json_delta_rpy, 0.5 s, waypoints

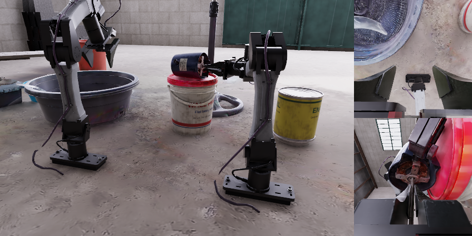R 404 -74 301, 31 95 0, -2 1 -100, 8. L 272 354 314, 46 0 -89, 2 -100 1, 87. Camera -708 -272 486, 90 27 -35, 29 -96 0

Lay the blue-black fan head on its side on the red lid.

{"right": {"position": {"x": 2.9, "y": -0.6, "z": -1.6}, "rotation": {"roll": -0.3, "pitch": 0.0, "yaw": -1.0}, "grip": 0.35}, "left": {"position": {"x": -0.1, "y": 0.0, "z": 0.0}}}
